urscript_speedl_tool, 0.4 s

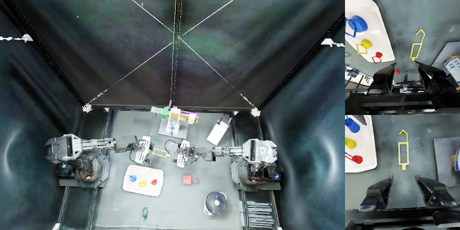R 45 1167 296, -53 84 15, 27 0 96, 59. L -90 1127 280, 30 95 -6, 23 -1 97, 54. Camera 1227, 3 90 44, 100 -3 0

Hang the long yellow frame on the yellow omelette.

speedl(in_tool([0.021, -0.003, 0.033, 0.00, 0.03, 0.01]), a=5) # right
rq_move(12) # right
speedl(in_tool([0.007, -0.083, -0.075, -0.02, -0.08, -0.06]), a=5) # left
rq_move(30) # left
